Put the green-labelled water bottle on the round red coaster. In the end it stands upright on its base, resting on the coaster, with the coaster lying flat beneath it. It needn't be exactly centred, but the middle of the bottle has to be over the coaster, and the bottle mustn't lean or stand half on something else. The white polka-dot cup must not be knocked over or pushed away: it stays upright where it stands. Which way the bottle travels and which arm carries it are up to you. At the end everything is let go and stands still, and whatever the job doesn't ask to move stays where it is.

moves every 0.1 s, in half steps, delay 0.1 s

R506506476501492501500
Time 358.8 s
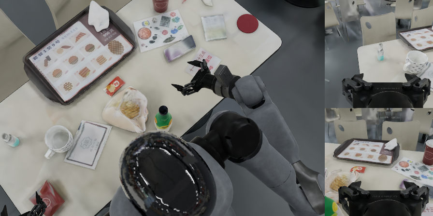C572 R514813384430556544555504583102e606774269 L388811275464557574590502543102e484765161

R513512451501486501500
R526522437500484500500e533424468
R528518433501482501500e533416471
R530522435501484499500
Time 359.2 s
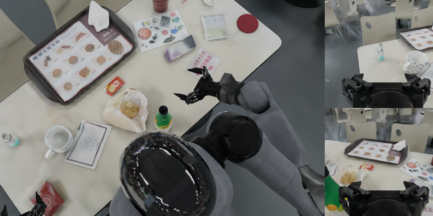C572 R516814374424553537546503589102e609765264 L388811275464557574590502543102e484765161

R529520437500484500500
R529518434500482500500e518434481
R529518440500484500500e521434489
R522522436500482500500
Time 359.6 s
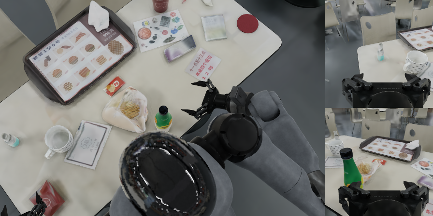C572 R520817361419552528533501594102e612753259 L388811275464557574590502543102e484765161

R515524437500482500500
R514522447499486501500
R511516459499488501500e517462511
R508512477e520466516
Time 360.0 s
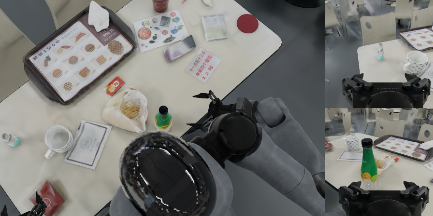C572 R523820349415550518521500598102e614745258 L388811275464557574590502543102e484765161

R501512479500496500500
R498512479500496500500
R498514479e509486508
R498512484499498501500e510484512
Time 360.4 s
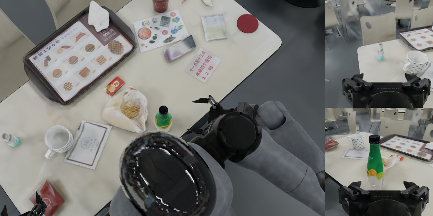C572 R523822346415550516518500598102e616742260 L388811275464557574590502543102e484765161

R498510484
R501510487500498500500
R500508486500496500500
R498508487e507492510
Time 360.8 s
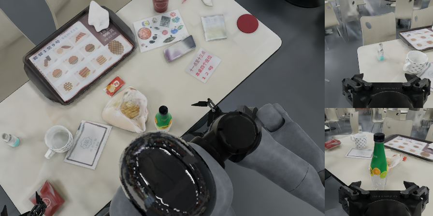C572 R522823343414550514516500599102e618740261 L388811275464557574590502543102e484765161

R498508490e509490511
R500506492
R501504496
hold
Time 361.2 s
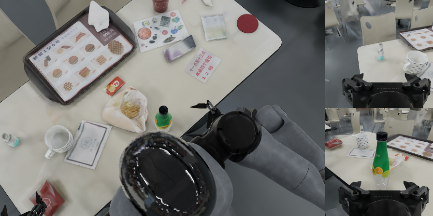C572 R522824342414550513516500599102e618740262 L388811275464557574590502543102e484765161

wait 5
R479516502
R456530506
R439534509
R437534509
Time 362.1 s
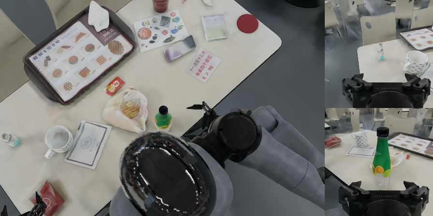C572 R517829342415550513516500599102e618744264 L388811275464557574590502543102e484765161

R452524507
R459520506
R462522508
R462518505
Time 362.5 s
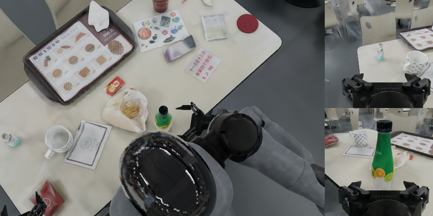C572 R508834343415550513516500599102e617754267 L388811275464557574590502543102e484765161

R469514507
R480510503
R485508505
R485508505
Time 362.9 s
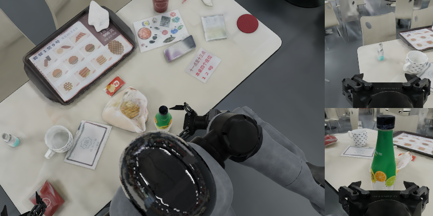C572 R502837344414550513516500599102e616759270 L388811275464557574590502543102e484765161

R485506505
R487506502
R489506503
R489506503
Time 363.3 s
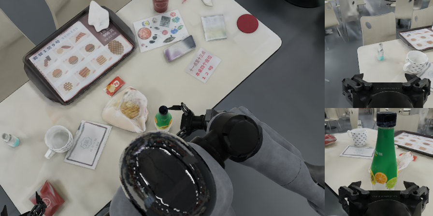C572 R500839344414550513515500599102e615762271 L388811275464557574590502543102e484765161

R487506505
R492504503
R496502502
hold
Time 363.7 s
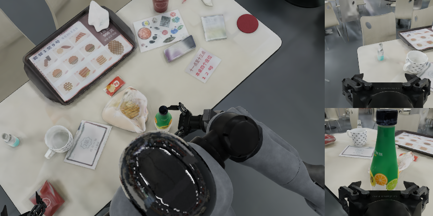C572 R498840345414550513515500599102e614764271 L388811275464557574590502543102e484765161

hold
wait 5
R500500500500498500460
R500500500500498500460
R500500500500498500460
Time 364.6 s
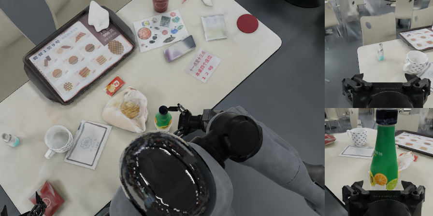C572 R498840345414550513515500599083e614764272 L388811275464557574590502543102e484765161

R500498500500500500460
R500500500500500500460
R500500500500500500460
R500500500500500500460
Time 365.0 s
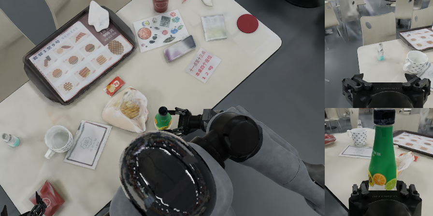C572 R498840345414550513515500599062e614764272 L388811275464557574590502543102e484765161

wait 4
R510484512500504500490
R518468525500508500490
R528460543501514501490
R531458554503516503490
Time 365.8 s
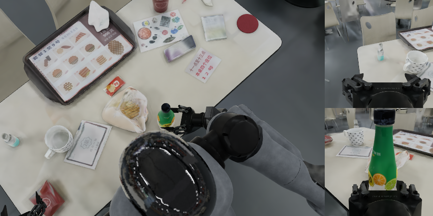C572 R501837348415551516519501598062e615762271 L388811275464557574590502543102e484765161

R530470547503514500490
R530472547501514501490
R534474554501516501490
R540476560503518500490
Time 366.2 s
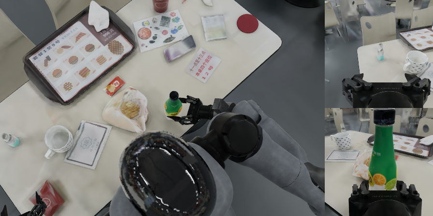C572 R508833358417551525530502595062e614760268 L388811275464557574590502543102e484765161

R542480561501518501490
R542482561501518501490
R543484562503518500490
R542484564504518501490
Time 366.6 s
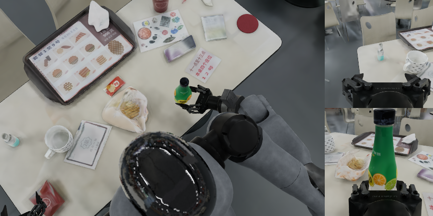C572 R517830369421551535542502591062e614760267 L388811275464557574590502543102e484765161

R543486565504518501490e503504508
R542486564501520501490e505502510
R542488561501518501490
R543488562503518500490
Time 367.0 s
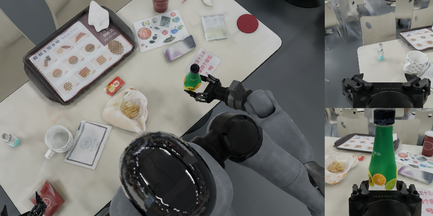C572 R526828381427550546554502584062e614761267 L388811275464557574590502543102e484765161

R544488564503518500490
R542486564503518500490
R543488565503518500490
R542486564504518501490
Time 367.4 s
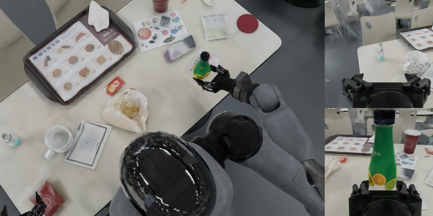C572 R535828393434551555565501576062e613765269 L388811275464557574590502543102e484765161

R543488565504518501490
R543490565501518501490
R543490565501518501490
R543488565504518501490
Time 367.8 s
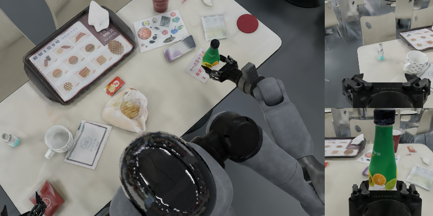C572 R545827405442551563574501567062e611769272 L388811275464557574590502543102e484765161

R544490564504518501490
R544490564503518500490
R543490565503518500490
R542488567504518501490
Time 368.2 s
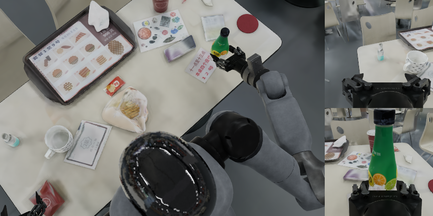C572 R554828416451551570582501557062e610774276 L388811275464557574590502543102e484765161

R543490565504518501490
R544492564503518500490
R546492565503518500490
R543490565504518501490
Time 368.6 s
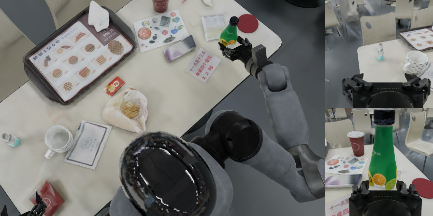C572 R563828428460551576589501546062e608779282 L388811275464557574590502543102e484765161

R543492565504518501490e503512541
R544494564501518501490e506508544
R543498562501518499490
R540500562503518500490
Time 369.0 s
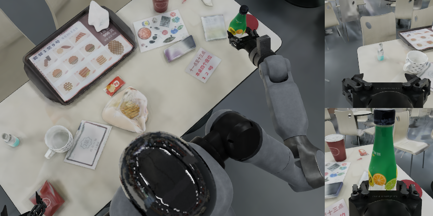C572 R573829440471551581594501533062e608782290 L388811275464557574590502543102e484765161

R539500564504518501490
R542500564501518501490e502508548
R537502557501516501490e506500547
R530502547503512500490
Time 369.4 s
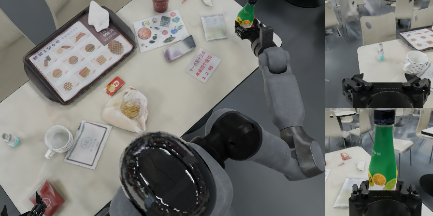C572 R582831451482551584598501520062e606786298 L388811275464557574590502543102e484765161

R522504537503510500490
R514496529503506500490
R511494527503504500490e509492522
R511496524503504500490e512490519
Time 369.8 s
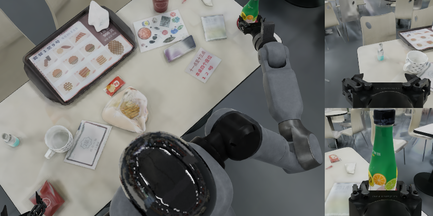C572 R587834457488551585599501514062e606787303 L388811275464557574590502543102e484765161

R511498521504504498490
R506498517
R505494515503502500490
R505494515503504500490
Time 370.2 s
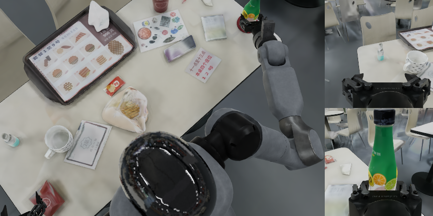C572 R589835459490551586599501511062e607786306 L388811275464557574590502543102e484765161

R503496514e510490512
R500498514e513486512
R503498511
R503494508
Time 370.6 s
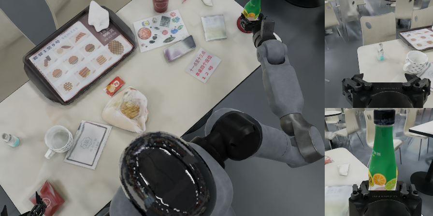C572 R590837461491551586600501510062e607785307 L388811275464557574590502543102e484765161

R499490507
R497486509
R497486509
R497486509
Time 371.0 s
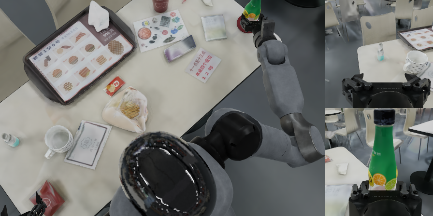C572 R591837461492551586600500509062e608785308 L388811275464557574590502543102e484765161

R497490506
R497492503
R497494503
R497494503
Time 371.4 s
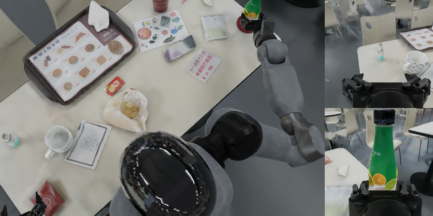C572 R590836462491550586600500510062e608785308 L388811275464557574590502543102e484765161

R500496503
hold
hold
hold
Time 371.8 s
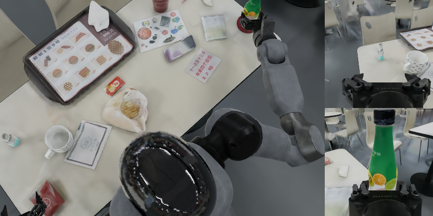C572 R590836462491550586600500510062e608785308 L388811275464557574590502543102e484765161

hold
R500506500
R500510500
R500518497
R501520496
R501520496
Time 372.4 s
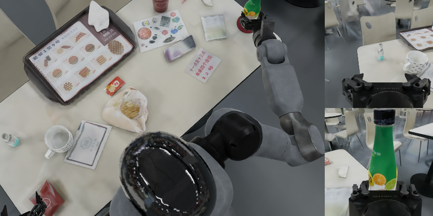C572 R590836462491549587600500510062e607785308 L388811275464557574590502543102e484765161

R501520496
R498518496
R498512496
R498508496
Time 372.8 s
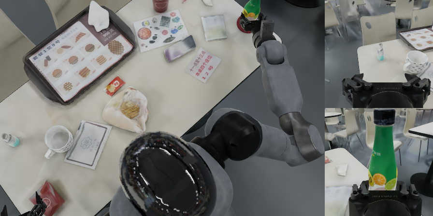C572 R590838462492549587600500510062e607785309 L388811275464557574590502543102e484765161

R498508496
R498508496
R498508496
R500506497
R501504499
R501504499
R501504499
R501504499
R501504499
R501504499
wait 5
R501502499500502500540
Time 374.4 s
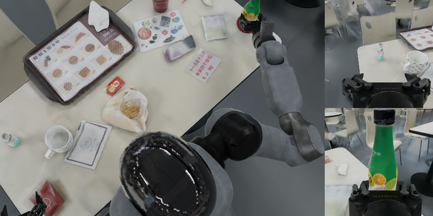C572 R590839462491549587600501510062e607786308 L388811275464557574590502543102e484765161

R501502499500502500540
R499502499499500501535
R497500500500500500517
hold
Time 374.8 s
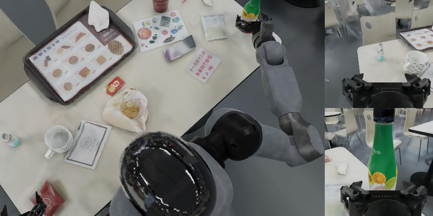C572 R590839462492550586600501509099e607786308 L388811275464557574590502543102e484765161

hold
hold
hold
R500490486
R502482472
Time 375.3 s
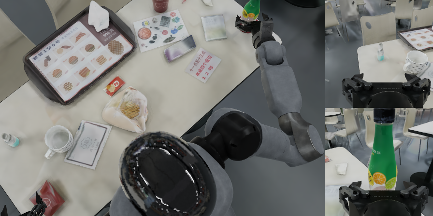C572 R590839462492549587600500509101e607786307 L388811275464557574590502543102e484765161

R508468450
R509454437
R508440430
R506430429
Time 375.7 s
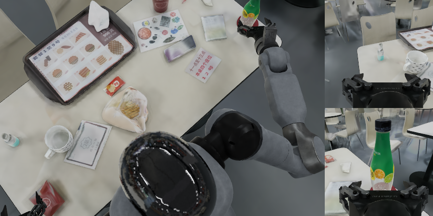C572 R591832451492550586600501509101e609783298 L388811275464557574590502543102e484765161

R505430442e528452444
R506434456e531448458
R502460477
R501486493
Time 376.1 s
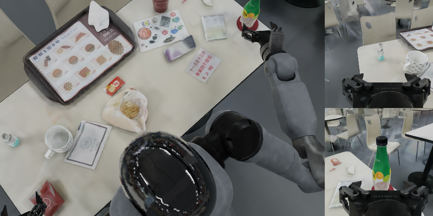C572 R592820441492549587600501509101e613775287 L388811275464557574590502543102e484765161

R503502497
R504502498
R504502498
R504502498
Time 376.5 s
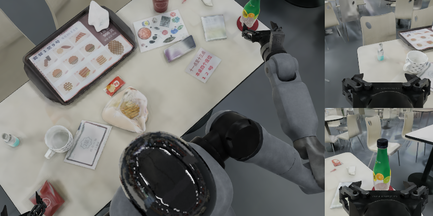C572 R591819441492549587600501509101e613775286 L388811275464557574590502543102e484765161

hold
hold
hold
hold
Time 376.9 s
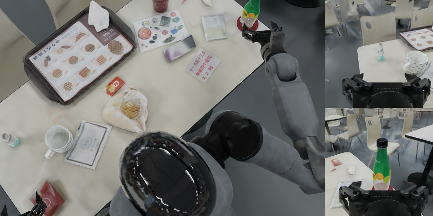C572 R592819441492549587600500509101e613774286 L388811275464557574590502543102e484765161

hold
hold
hold
hold
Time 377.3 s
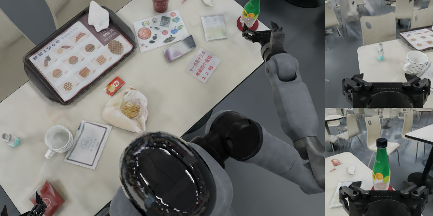C572 R592819441492549587600500509101e613774286 L388811275464557574590502543102e484765161

done
